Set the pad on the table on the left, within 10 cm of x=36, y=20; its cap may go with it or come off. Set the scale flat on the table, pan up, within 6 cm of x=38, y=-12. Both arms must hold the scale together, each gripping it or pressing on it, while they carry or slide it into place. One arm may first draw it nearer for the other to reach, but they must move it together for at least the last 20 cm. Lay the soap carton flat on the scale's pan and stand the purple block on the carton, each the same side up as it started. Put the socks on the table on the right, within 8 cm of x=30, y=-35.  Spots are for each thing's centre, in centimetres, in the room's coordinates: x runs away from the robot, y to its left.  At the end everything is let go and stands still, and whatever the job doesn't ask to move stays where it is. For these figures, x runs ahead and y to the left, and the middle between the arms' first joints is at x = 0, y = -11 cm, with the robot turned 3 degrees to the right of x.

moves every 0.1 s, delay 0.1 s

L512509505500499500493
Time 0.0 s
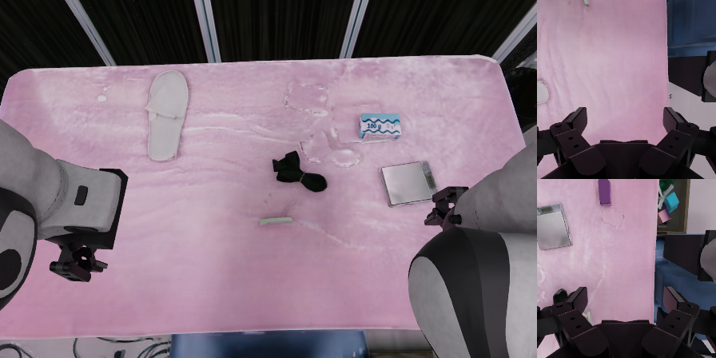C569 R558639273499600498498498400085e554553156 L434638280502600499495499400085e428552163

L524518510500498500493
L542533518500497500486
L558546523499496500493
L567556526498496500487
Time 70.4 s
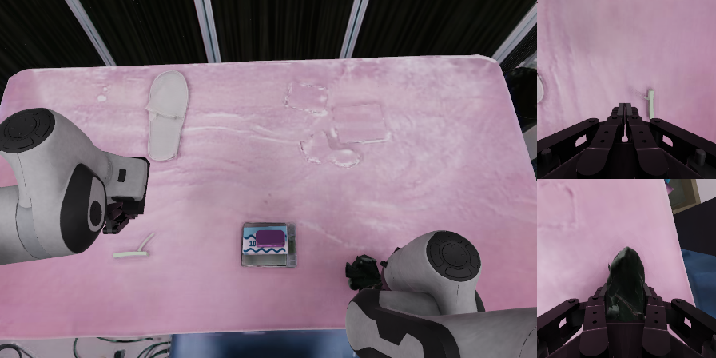C569 R556706268499600499465499406033e556547212 L426675300500600499500499400001e436545204

hold
hold
hold
hold
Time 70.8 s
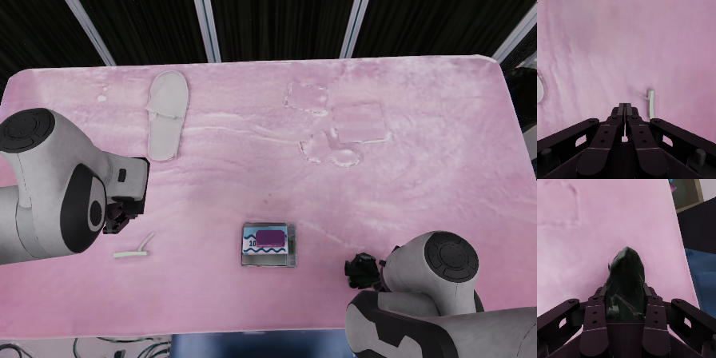C569 R556706269500600500465500406033e555547213 L426675300500600499500499400001e436545204

R500499499500500500540
R500498499500500500540
R500488499500500500540
R500478499500500501533
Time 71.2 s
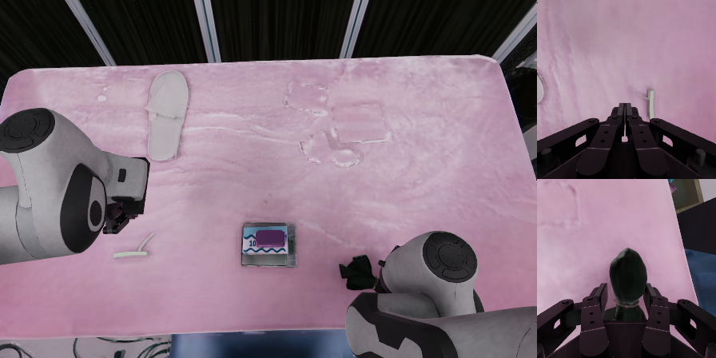C569 R556706269501600499465500406053e556547211 L426675300500600499500499400001e436545204

R500467499500500501522
R501459499500501502511
R501453500
R501452500
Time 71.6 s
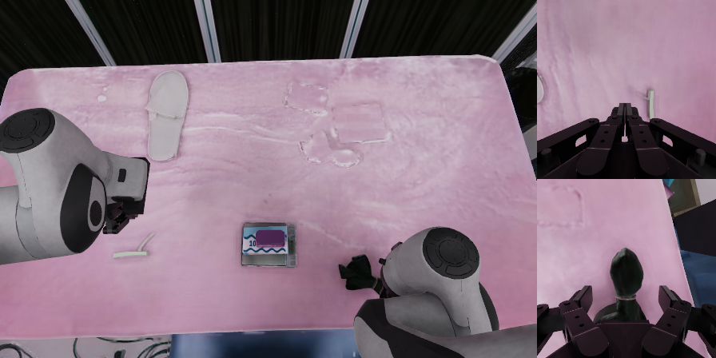C569 R556699269501600499465499406075e560546203 L426675300500600499500499400001e436545204

R500453498
R500454497
R500456496
R501456496
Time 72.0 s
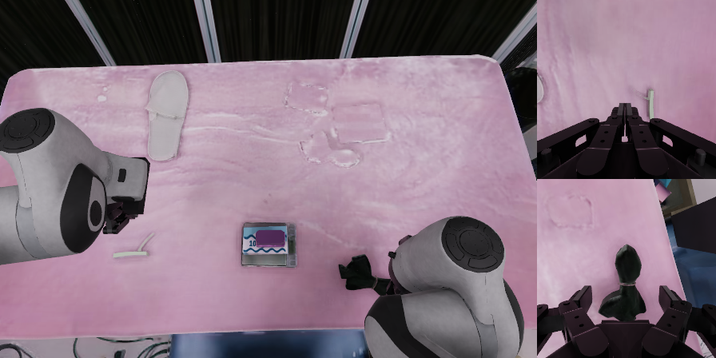C569 R556688269500600499465499406075e564545188 L426675300500600499500499400001e436545204

R501466497
R502476497
R503486497
R503492496
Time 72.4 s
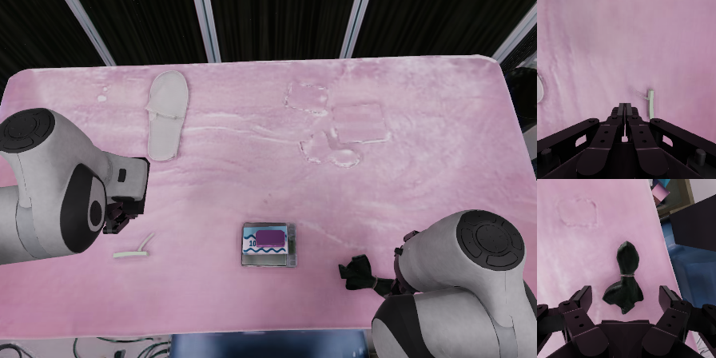C569 R555681270499600500465500406075e567547178 L426675300500600499500499400001e436545204

R503494495
R503494495
R503494496
R502494498
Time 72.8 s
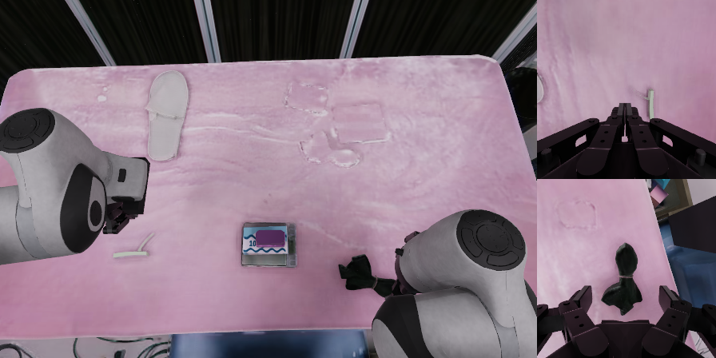C569 R556681269500600499465499406075e566547177 L426675300500600499500499400001e436545204

R501495500
R500497500
hold
hold
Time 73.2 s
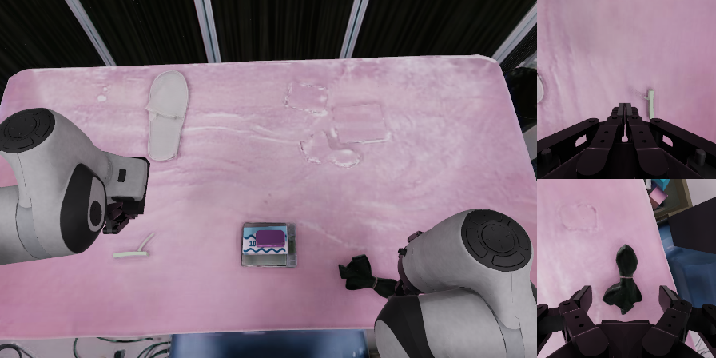C569 R556679269500600500464500407075e566547175 L426675300500600499500499400001e436545204

R499502499
R499502499
R499502499
R499502499
R499502499
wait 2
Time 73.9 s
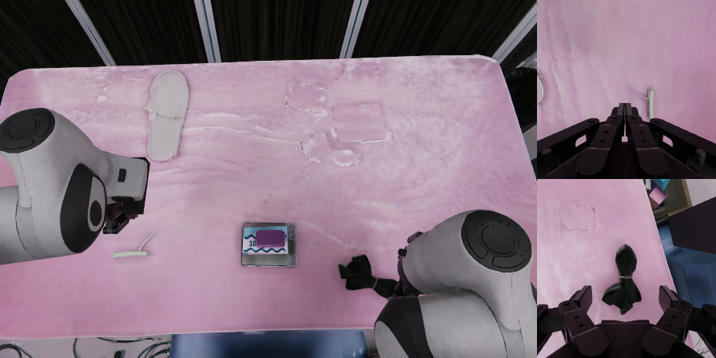C569 R556679268500600499464499407075e566547175 L426675300500600499500499400001e436545204

hold
hold
hold
hold
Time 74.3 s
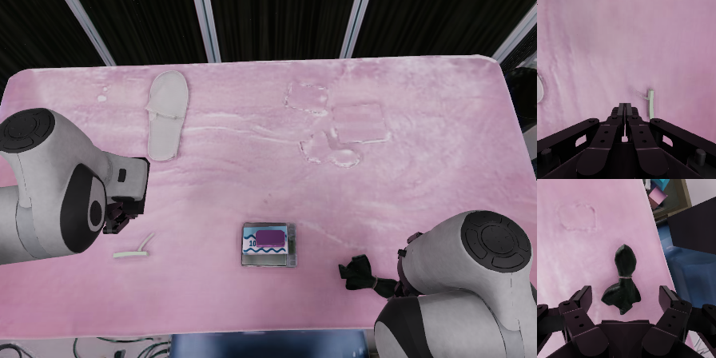C569 R556679268500600499464499407075e566547175 L426675300500600499500499400001e436545204

hold
hold
hold
hold
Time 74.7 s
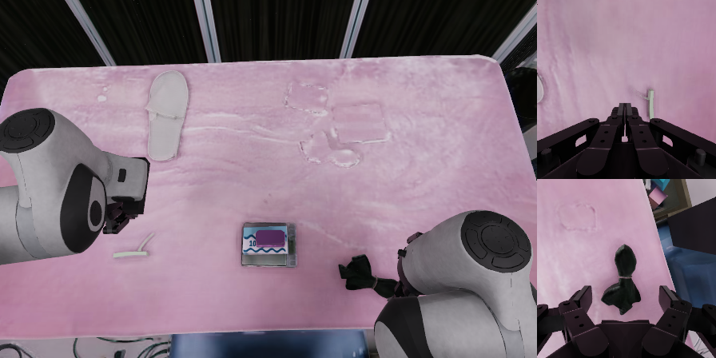C569 R556679268500600499465499406075e566547175 L426675300500600499500499400001e436545204

hold
hold
hold
hold
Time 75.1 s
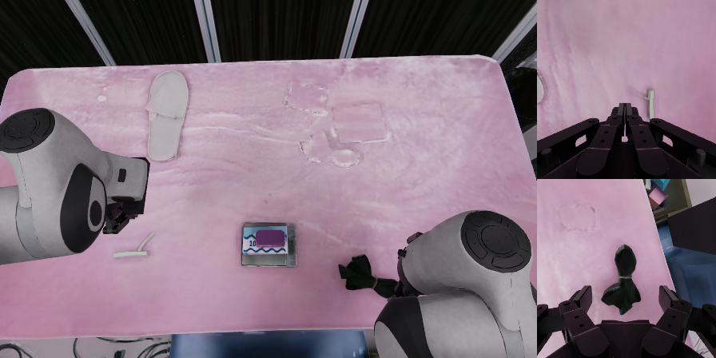C569 R556679268500600499465499406075e566547175 L426675300500600499500499400001e436545204

done
